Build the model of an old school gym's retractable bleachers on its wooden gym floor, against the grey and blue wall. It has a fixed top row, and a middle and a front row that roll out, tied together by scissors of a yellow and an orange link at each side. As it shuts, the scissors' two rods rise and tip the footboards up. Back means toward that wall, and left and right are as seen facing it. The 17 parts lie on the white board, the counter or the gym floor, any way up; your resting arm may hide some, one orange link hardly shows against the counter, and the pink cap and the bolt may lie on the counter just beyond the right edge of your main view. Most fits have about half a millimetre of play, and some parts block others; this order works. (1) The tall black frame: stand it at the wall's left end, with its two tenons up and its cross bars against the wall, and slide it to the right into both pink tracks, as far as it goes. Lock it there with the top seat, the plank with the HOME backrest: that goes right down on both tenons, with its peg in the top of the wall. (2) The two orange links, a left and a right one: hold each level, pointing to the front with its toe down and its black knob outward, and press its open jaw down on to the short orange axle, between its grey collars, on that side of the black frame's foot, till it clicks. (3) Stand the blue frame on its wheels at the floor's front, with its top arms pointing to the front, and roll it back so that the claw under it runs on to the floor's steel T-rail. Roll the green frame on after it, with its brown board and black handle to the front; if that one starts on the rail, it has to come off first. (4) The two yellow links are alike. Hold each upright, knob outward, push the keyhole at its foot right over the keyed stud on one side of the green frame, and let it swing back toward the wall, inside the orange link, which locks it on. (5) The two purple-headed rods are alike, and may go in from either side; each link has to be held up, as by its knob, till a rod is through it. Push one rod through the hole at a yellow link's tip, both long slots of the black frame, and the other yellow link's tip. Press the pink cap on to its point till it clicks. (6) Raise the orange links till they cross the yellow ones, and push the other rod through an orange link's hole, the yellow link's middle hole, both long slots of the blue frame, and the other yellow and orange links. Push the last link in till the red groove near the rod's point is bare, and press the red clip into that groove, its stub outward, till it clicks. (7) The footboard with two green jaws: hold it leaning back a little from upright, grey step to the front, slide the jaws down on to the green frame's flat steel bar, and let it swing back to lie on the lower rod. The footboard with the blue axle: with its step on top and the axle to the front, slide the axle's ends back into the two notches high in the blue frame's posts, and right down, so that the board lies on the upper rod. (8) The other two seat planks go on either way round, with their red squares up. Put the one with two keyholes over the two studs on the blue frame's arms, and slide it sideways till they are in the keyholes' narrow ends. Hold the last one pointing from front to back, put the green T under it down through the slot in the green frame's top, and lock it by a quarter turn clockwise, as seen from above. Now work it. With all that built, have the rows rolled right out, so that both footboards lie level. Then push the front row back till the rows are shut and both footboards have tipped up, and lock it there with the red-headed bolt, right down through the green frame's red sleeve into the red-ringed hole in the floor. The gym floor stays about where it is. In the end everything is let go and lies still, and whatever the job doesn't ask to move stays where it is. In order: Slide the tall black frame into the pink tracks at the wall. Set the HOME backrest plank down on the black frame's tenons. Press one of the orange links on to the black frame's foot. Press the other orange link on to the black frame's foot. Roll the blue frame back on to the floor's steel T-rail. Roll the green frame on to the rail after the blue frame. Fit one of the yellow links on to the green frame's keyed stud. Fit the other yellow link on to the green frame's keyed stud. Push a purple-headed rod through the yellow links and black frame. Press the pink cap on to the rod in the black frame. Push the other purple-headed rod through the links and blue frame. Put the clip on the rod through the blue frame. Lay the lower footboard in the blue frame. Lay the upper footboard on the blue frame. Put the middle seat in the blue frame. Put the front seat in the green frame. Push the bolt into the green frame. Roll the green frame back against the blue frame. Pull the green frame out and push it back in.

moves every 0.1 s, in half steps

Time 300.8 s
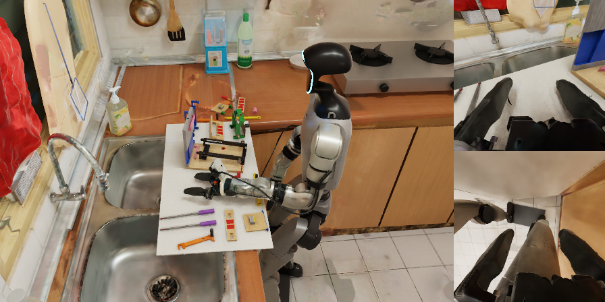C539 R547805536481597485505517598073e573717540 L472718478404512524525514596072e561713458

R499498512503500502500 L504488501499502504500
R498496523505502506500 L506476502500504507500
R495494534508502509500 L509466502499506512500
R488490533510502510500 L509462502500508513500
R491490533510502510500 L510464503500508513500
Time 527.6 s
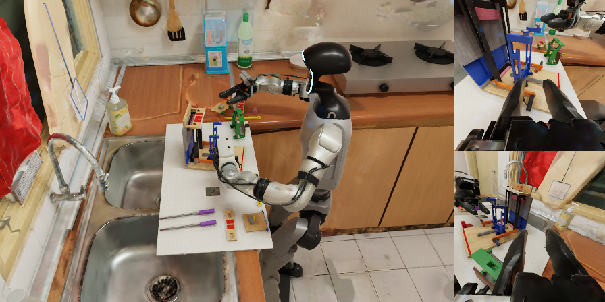C539 R499693563420508440440484578028e582691579 L498707503484525595598494518028e545692436

L527508518498502499500
R498498496 L528510519497504498500
R498498496 L528510519
R498498496 L528510519497502498500
L525508516
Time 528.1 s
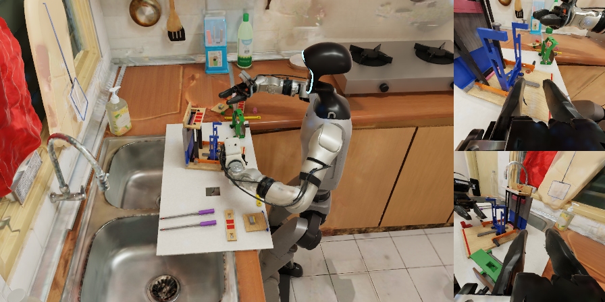C539 R499693563420508440440484578028e582691579 L504708507485527595598494517028e547693435

L522510521
L519510524497502500500
L518510529
L518512529
L519510532
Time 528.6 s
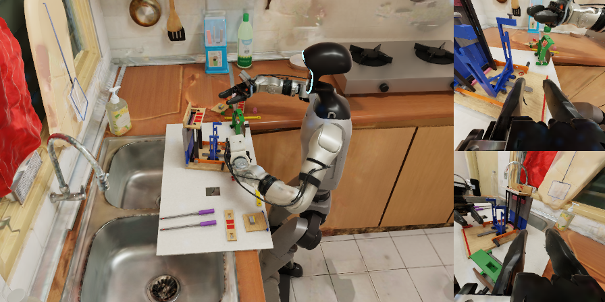C539 R499693563421508440439484578028e581691578 L508710512486527595598493516028e547694436

L517510530496500502500
L517508528
L512508527498500503500
L509508532499498504500
L507506535
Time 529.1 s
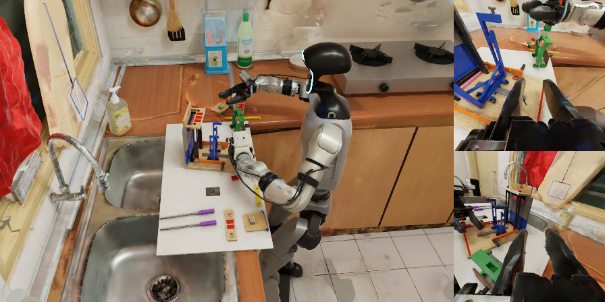C539 R499693563421508440439484578028e581691578 L510711518485528595598494517028e546696439

L507506535499498504500
L508506533
L508506533499498504500
L507506530
L504506521
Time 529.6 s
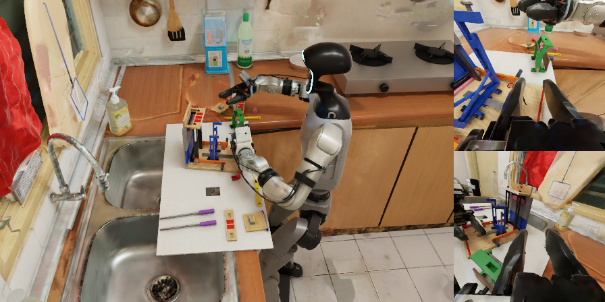C539 R499693563421508440439484578028e581691578 L512712525483528594598497519028e544699444

L506502519499500504500
L503502520
L504500521499500504500
L506500522
L506500519500500503500
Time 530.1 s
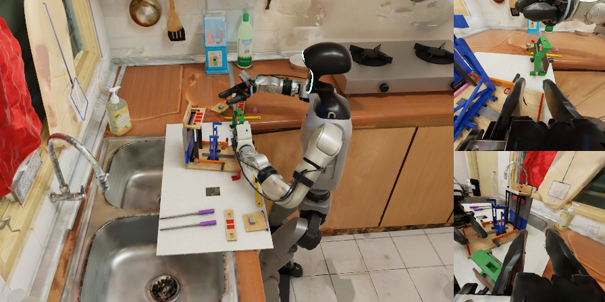C539 R499693563421508440439484578028e581691578 L512712529482528594598498519028e543700446

L507500518
L504500515502500504500
L504500515
L502500514
L503498512
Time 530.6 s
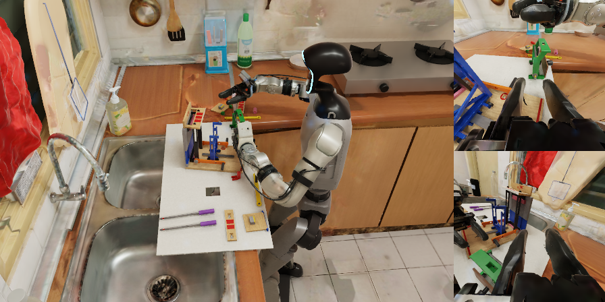C539 R499693563421508440439484578028e581691578 L513711532481526595598499520028e543701448

L503500512499500504500
L504500511
L504500511
L504498511
L506498512
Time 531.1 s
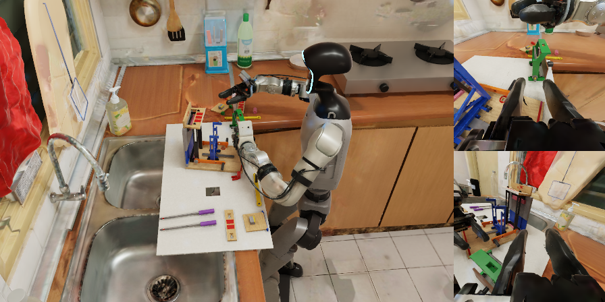C539 R499693563421508440439484578028e581691578 L513711533481527594598500520028e542701449

L504498511
L506500509
L506500509
L504500511502502504500
L504498511
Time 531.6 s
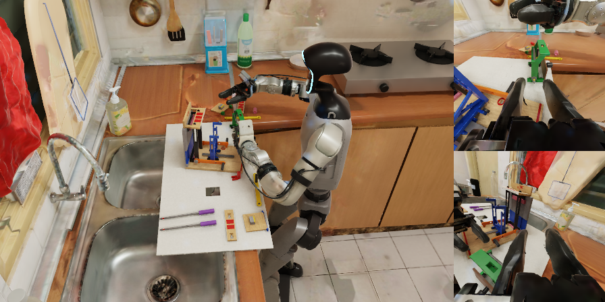C539 R499693563421508440439484578028e581691578 L513711534481526595598501520028e542701450

L504498511
L504498511
L504498511
L502500507
L504502505
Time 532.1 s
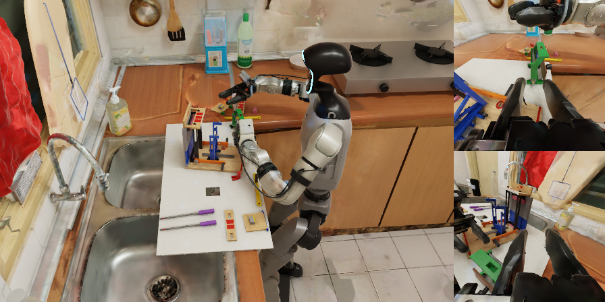C539 R499693563421508440439484578028e581691578 L513711535481525595598501520028e542701451

L504502505
L504502505
L502500504
hold
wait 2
L496504515
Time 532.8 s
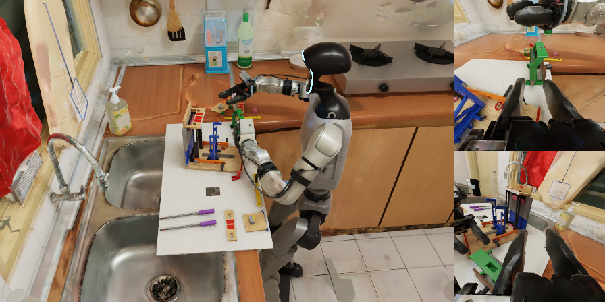C539 R499693563421508440439484578028e581691578 L514711536481526595598502519028e542702452

L495506526500500497500
L493508530
L494508518
L493510512
L496506512
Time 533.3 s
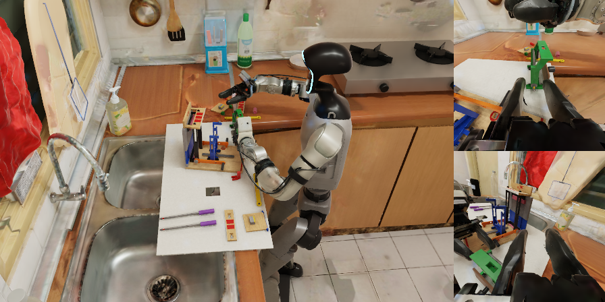C539 R499693563421508440439484578028e581691578 L512712540481527594598501519028e540702456

L498504516
L498504516
L495504516
L496504515
L499502512
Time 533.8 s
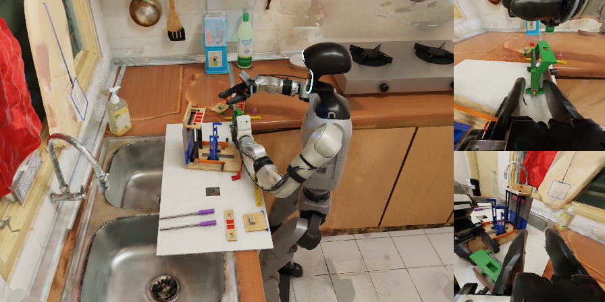C539 R499693563421508440439484578028e581691578 L512714544481527594598501520028e540702459

L499500504
hold
hold
hold
L499498502500502500473
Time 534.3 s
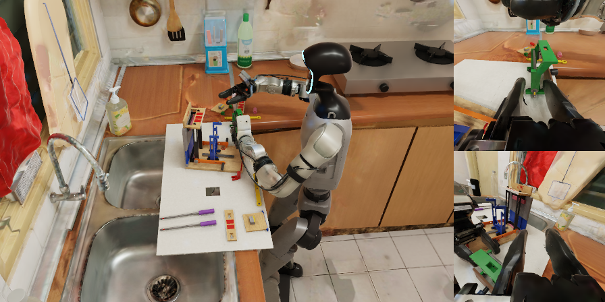C539 R499693563421508440439484578028e581691578 L512714544481527594598501520028e540702460

L499498502500502500473
L500500500500500500486
L502500501501500498486
L503500500501500498486
hold
hold
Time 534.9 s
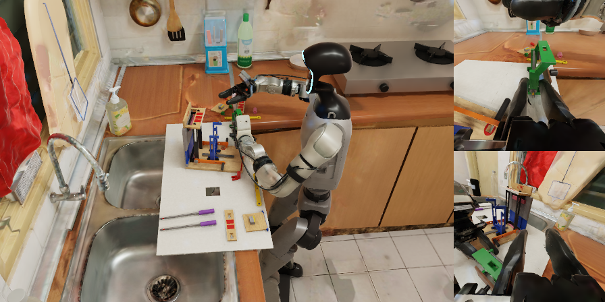C539 R499693563421508440439484578028e581691578 L511714544481527594598501520015e539702460

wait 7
L500470500
L500440500
L500446473505508494490
L499470442508514489490
L497494438508514486490
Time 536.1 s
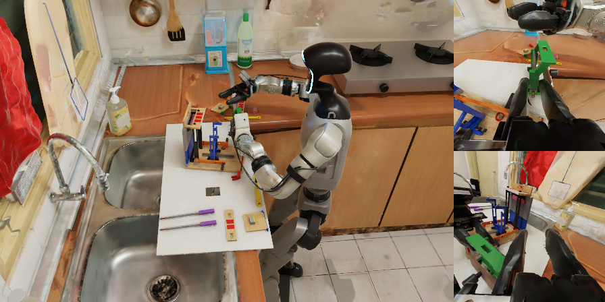C539 R499693563421508440439484578028e581691578 L511709538486529595599495516015e538700455

L506478442512518494490
L503470435513518500490
L501472428510516503490
L500470430509518504490
L495474429507518508490
